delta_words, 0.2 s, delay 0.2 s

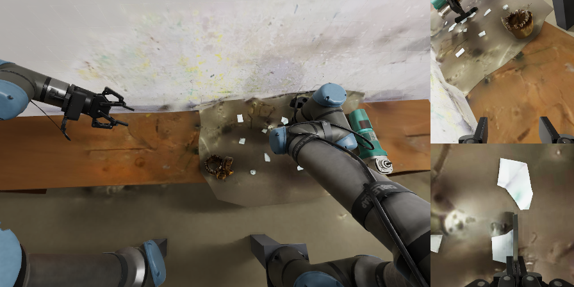R 323 714 279, 0 100 0, 99 0 -17, 5. L -308 555 293, 73 68 -3, -43 43 -79, 55. Camera 736, 1 95 33, 100 -1 0

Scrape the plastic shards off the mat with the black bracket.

R left 26 up 1 away 5 ccw 1 close 5 L tipaway 0 open 1
